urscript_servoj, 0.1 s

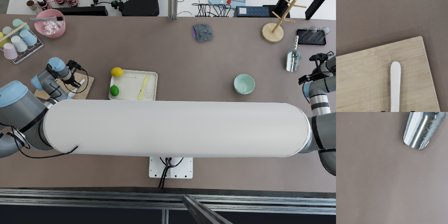R joints 88 -103 101 -85 138 -6, 411 -787 193, 2 6 -100, 20 -98 -6, 87. L joints -56 -84 -97 -120 -125 -14, 425 619 65, 0 0 -100, -52 -86 0, 36. Camera -163 19 1561, 27 0 -96, 1 -100 0
servoj([1.5369, -1.7914, 1.7694, -1.4819, 2.4059, -0.1089]) # right
rq_move(1) # right
servoj([-0.9820, -1.4579, -1.6862, -2.1031, -2.1883, -0.2466]) # left
rq_move(149) # left

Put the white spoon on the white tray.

servoj([-0.9830, -1.4574, -1.6774, -2.1121, -2.1886, -0.2425]) # left
rq_move(150) # left
